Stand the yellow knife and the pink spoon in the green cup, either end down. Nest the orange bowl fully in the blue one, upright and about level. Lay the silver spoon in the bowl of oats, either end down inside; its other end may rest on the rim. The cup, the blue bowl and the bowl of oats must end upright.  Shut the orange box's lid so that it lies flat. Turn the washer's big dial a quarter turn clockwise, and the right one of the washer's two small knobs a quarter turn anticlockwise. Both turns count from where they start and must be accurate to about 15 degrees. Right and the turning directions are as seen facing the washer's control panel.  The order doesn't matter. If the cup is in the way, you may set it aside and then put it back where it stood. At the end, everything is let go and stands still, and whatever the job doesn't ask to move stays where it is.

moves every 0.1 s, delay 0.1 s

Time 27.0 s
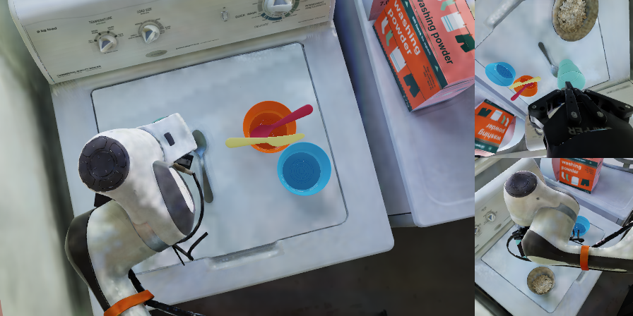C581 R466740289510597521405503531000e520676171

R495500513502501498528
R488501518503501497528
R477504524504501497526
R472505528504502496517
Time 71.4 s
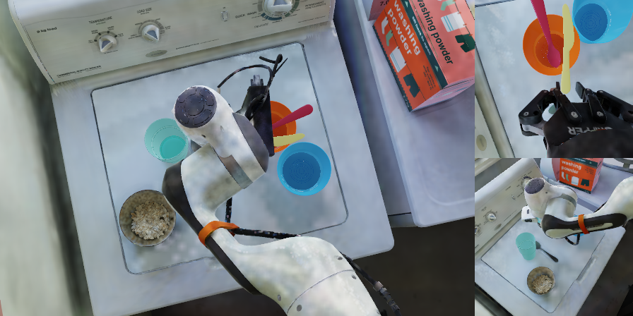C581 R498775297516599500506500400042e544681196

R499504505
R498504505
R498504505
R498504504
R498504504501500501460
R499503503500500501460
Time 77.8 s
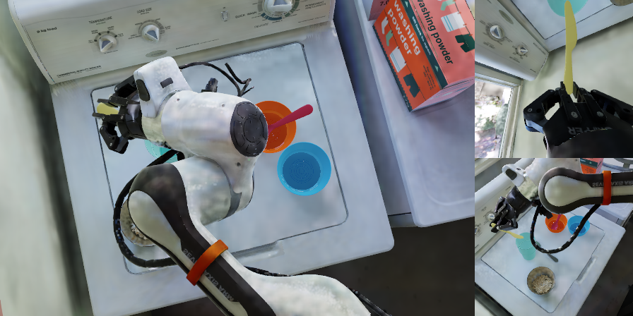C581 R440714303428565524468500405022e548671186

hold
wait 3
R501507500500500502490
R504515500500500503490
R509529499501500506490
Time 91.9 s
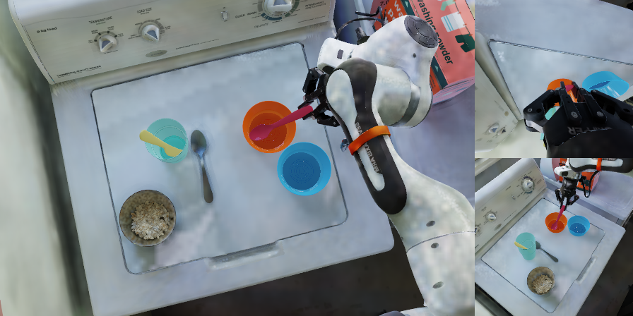C581 R537771316457589484538501407022e573691208

R484438495506496492490
R475426490509493488490
R470422486511492483490
R469425483513491480490
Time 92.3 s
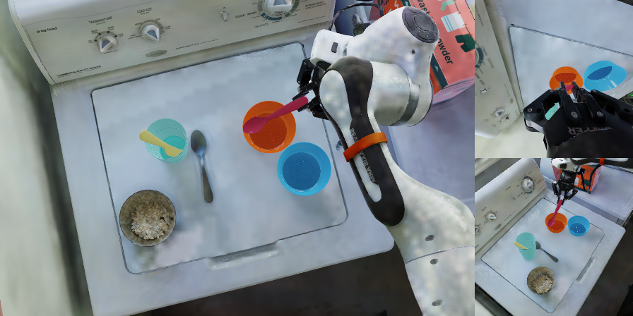C581 R530753317462592491543509410022e569686204

R470429482513491478490
R472434481513492478490
R474437482514493478490
R473439484514493478490
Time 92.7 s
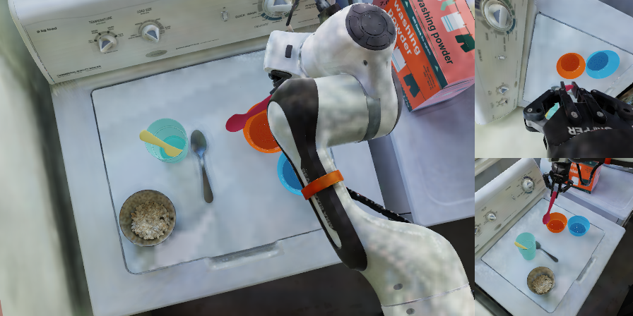C581 R517731313479598504555515418022e561677195

R472440485515493478490
R467444485516493478490
R463448486516493478490
R462461488515494480490
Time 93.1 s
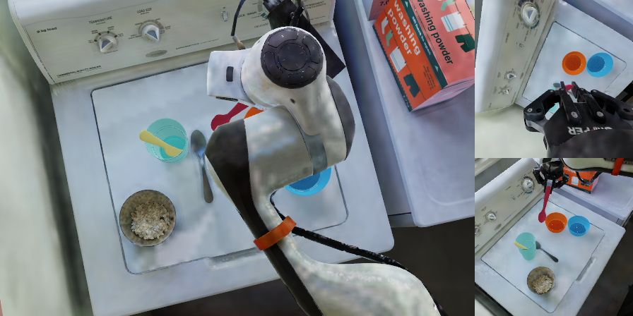C581 R504714309496598520567517428022e553672189

R463472489514495482490
R468482492513497484490
R470493495512498486490
R469501496512498487490
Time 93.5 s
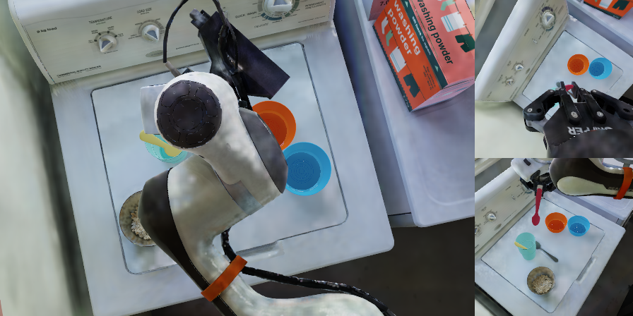C581 R490707305508594532575515436022e547671184

R468507497513498488490
R475507499511499490490
R478507499510500491490
R482505501509500493490
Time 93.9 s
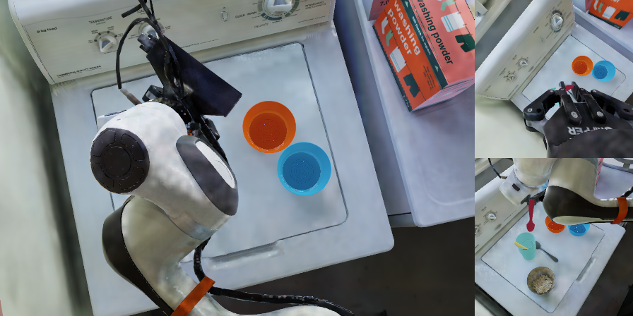C581 R480710302515590540580512441022e543671183

R484504503509501494490
R486504504508501495490
R489503505508501495490
R491502506507502496490
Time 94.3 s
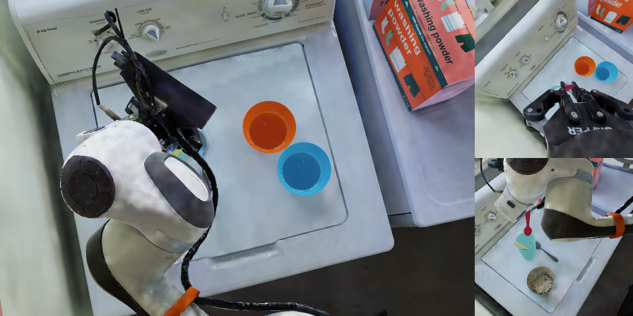C581 R474712300519588545582511444022e541671182

R495500506506502497490
R495499506506502497490
R495499507506502497490
R494499506507502497490
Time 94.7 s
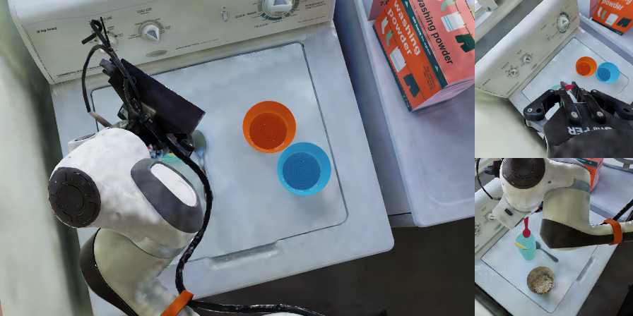C581 R472713300520586546583510446022e540671182

R493500506507502498490
R495499506506503498490
R498498507505503498490
R500497508505503499490
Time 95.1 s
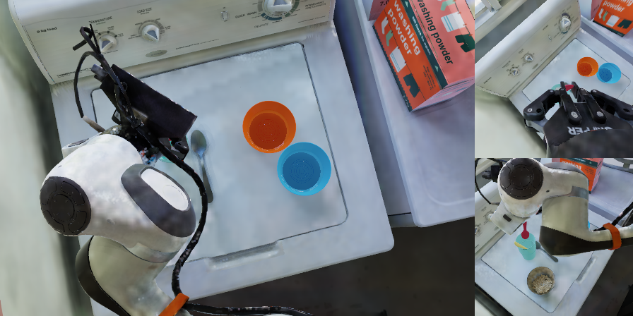C581 R470714299521585548584510447022e539671181

R502496508505503499490
R502496508505504499490
R502496508505504499490
R501497506504503499490
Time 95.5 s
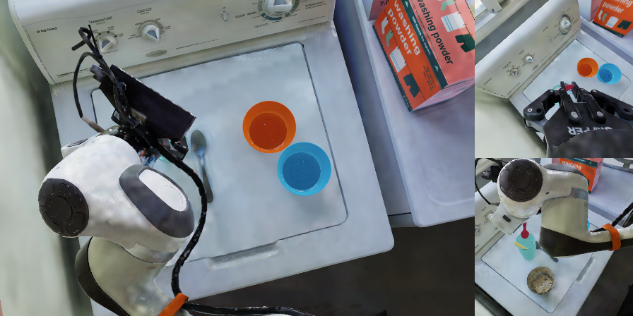C581 R471714300522584550583511445022e539672181

R499498504
R499498503
R499498502
R499498502
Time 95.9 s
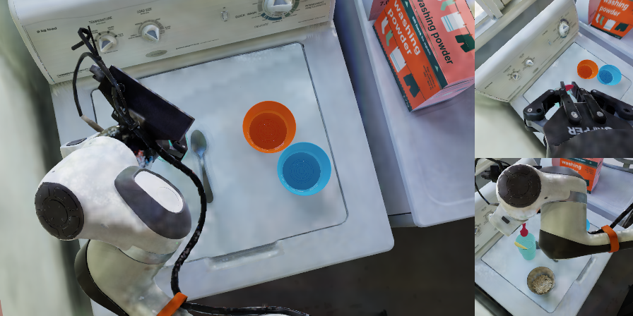C581 R471713301523583551582511444022e538672182

R499499502
hold
hold
hold
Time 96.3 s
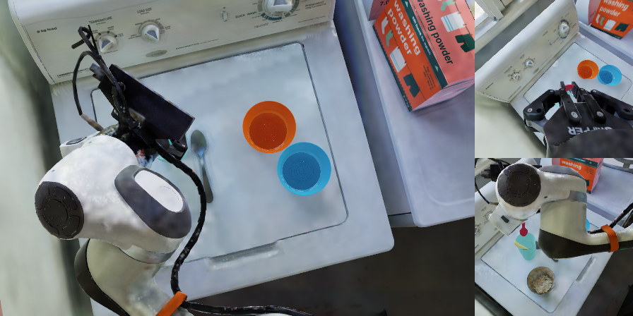C581 R471713301523583551582512444022e538672182

hold
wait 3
R501504494502500499490
R501508490505500499490
R501522486509500498490
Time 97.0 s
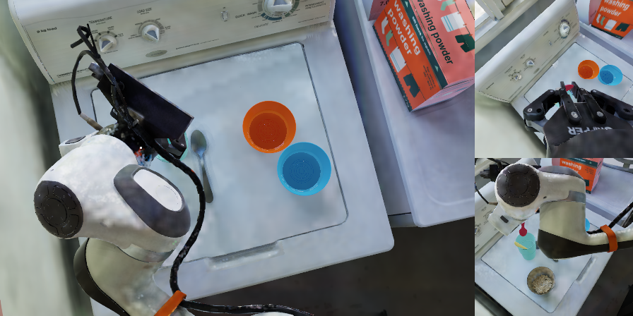C581 R470713302523582552582512445022e538672181

R502535481511501498490
R506545482509501498490
R509549484505501498490
R512537488503501499490
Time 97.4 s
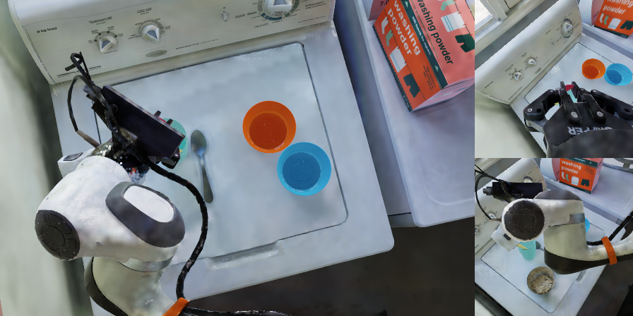C581 R467725300525577559583515446022e538671180

R512534492
R510530494
R508529494
R507521494
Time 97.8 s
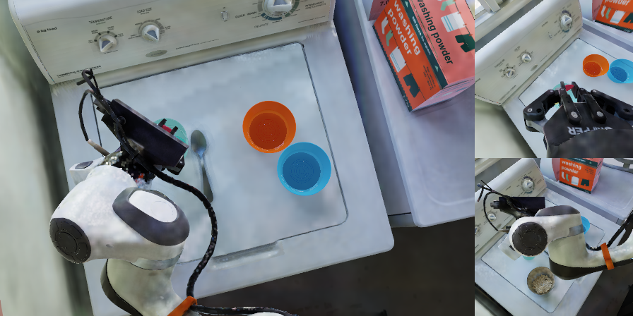C581 R468735299526576559582515445022e538671180

R505520495
R504518496
R504518497
R504517497
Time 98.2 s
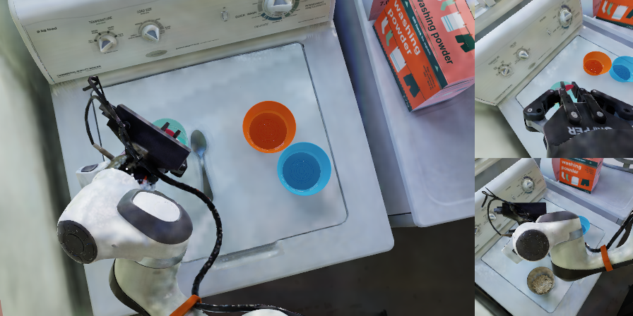C581 R469740299526576559582515445022e538671180

R504514497
R503512497
R503511497
R503512496
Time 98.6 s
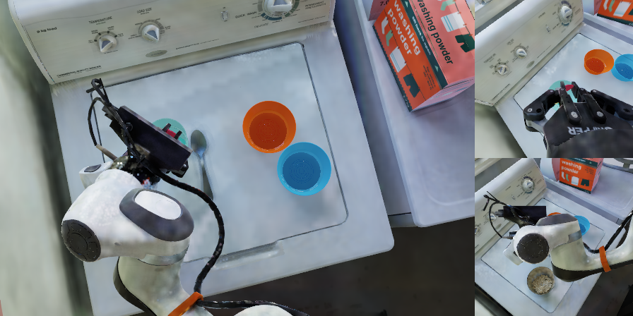C581 R469744300526576559582515445022e538672181

R503511496
R503509496
R503506496
R503504496
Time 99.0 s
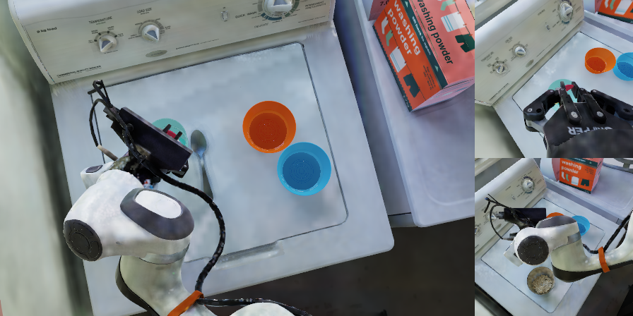C581 R468746300526576559582515445022e538672181

R503503496
R503503496
R504503496501500501519
R504501496500500500519
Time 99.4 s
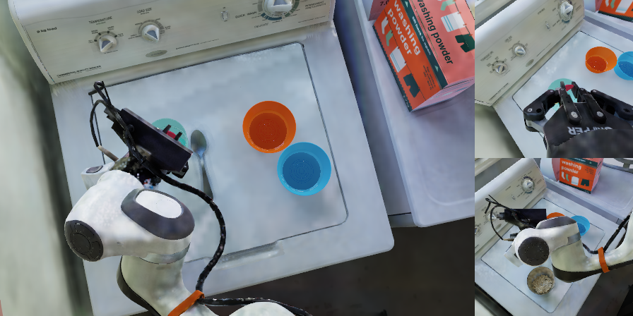C581 R468747300525576560582516445022e538672181

R504498496500500500519
R503496497500500500512
R502496498
R502498499
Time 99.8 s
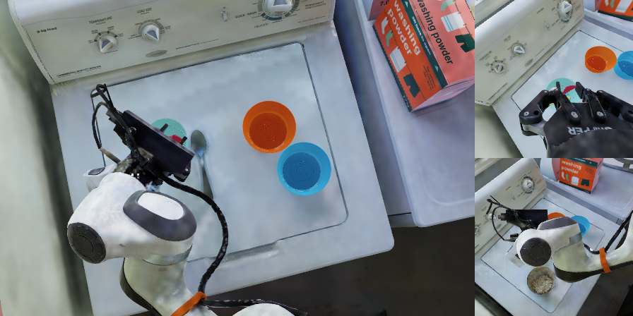C581 R469746299525576560582516445041e538671181

hold
R500502500
R499502500
R499502501
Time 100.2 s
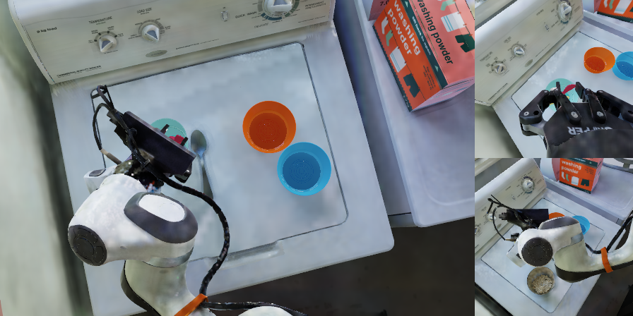C581 R470746298525576560582516445041e539671180

hold
hold
hold
hold
R498501500
R498501500
R498501500
R498501500
R498501500
R498501500
R498501500
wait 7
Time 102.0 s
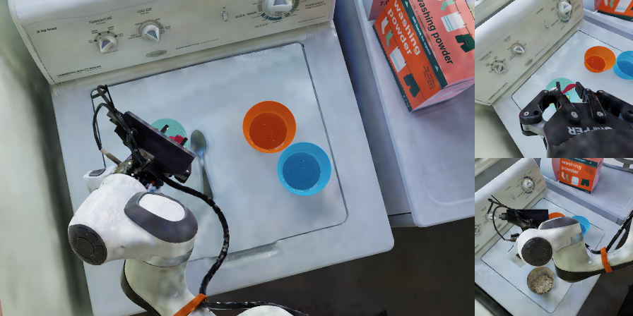C581 R469747299525576560582516445041e539671180

hold
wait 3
R499490494
R497479489
R511467493493496498500
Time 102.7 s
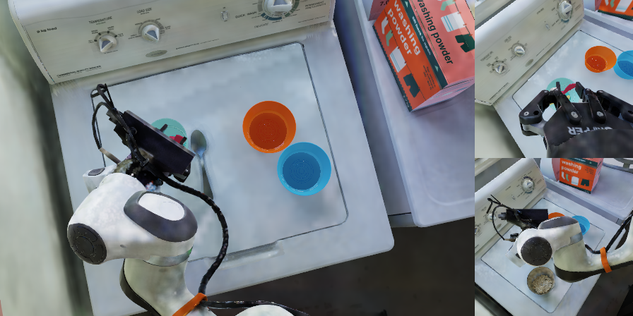C581 R468746298524576560582517446041e539671180

R527457497487493496500
R543459505482490494500
R550466511479488493500
R538480508484491494500
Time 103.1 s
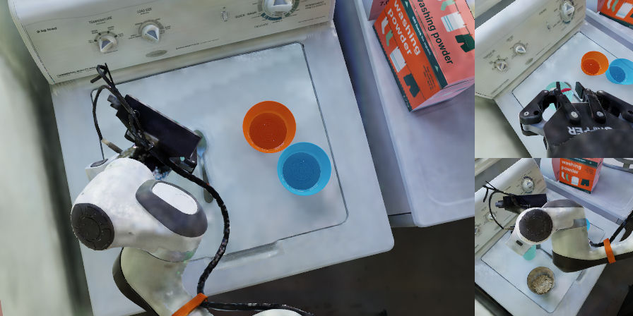C581 R476735300521584550587507452041e542669180

R532499507483490495500
R528513505481489494500
R527527506478488494494
R528535510477487494494
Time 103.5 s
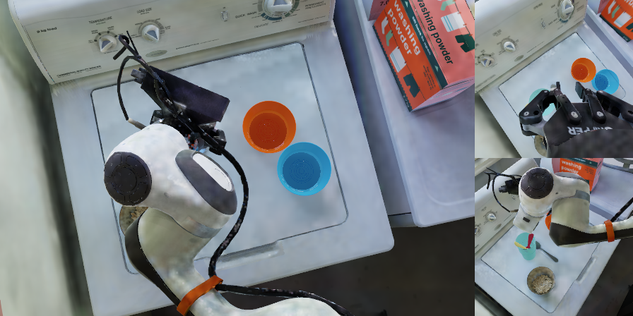C581 R486735303520591536592495461040e545671183

R520529509483491495500
R517532508483491496500
R515534506483491496500
R513530503484491496500
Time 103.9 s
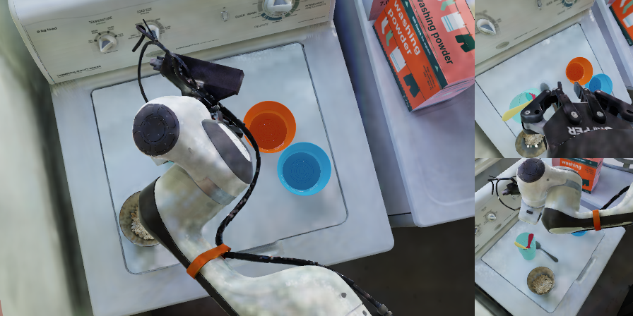C581 R493745306521595522595485473035e545676191

R515534505483491496500
R516534505483491496500
R515533505484492496500
R510523504488494497500
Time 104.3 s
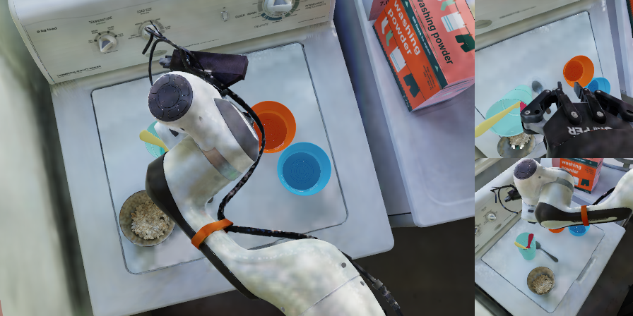C581 R498756308523597509597479485035e544683198

R507520503491496498500
R506516501492497498500
R506514499493497498500
R506512499494498498500
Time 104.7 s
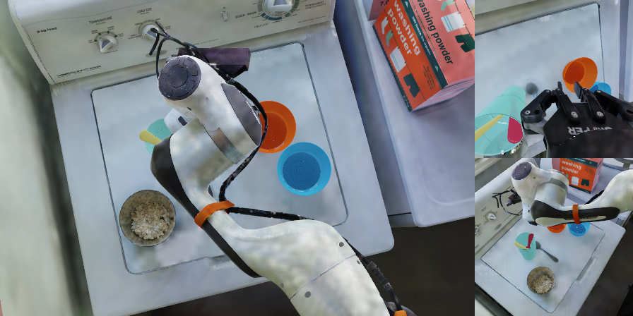C581 R500762309524597503597477491035e543689203

R506510498495498498500
R506509498495499498500
R505506497496499498500
R504505496497500498500
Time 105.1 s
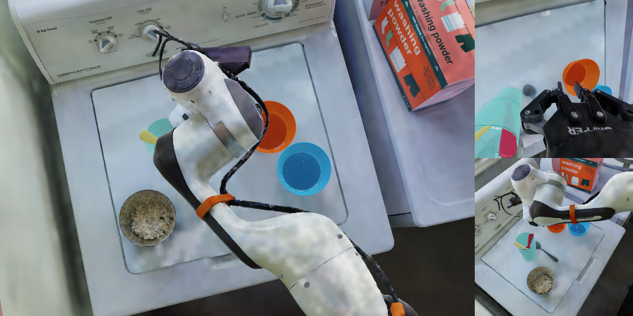C581 R501766310524597500597476494035e543692205

R504506496498500498500
R504507495498500498500
R504505495
R504503495
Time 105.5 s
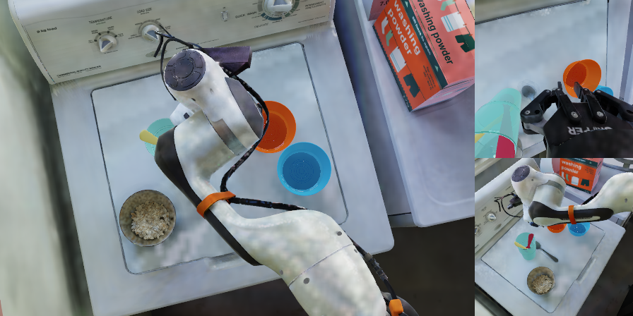C581 R502768310524597499597476494035e543693206

R504501496
R503500496
R503500496
R503500496
R503500496
R503500496
R502500496
